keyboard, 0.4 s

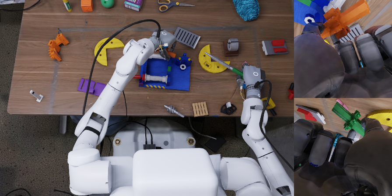R 434 1180 479, 5 94 34, -54 32 -78, 17, tips -54 -155 227, -53 -179 227, -25 -142 130, -7 -150 124, 12 -154 121. L 108 1146 565, 8 99 -8, 31 5 95, 17, tips -51 152 224, -52 178 226, -20 146 129, -1 148 123, 18 153 118. Camera 1279, 0 96 29, 100 0 0

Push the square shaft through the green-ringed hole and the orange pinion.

R> a49 f9 w8 i10 q9 l6 x17 L> d7 f6 w11 e1 j1 x17
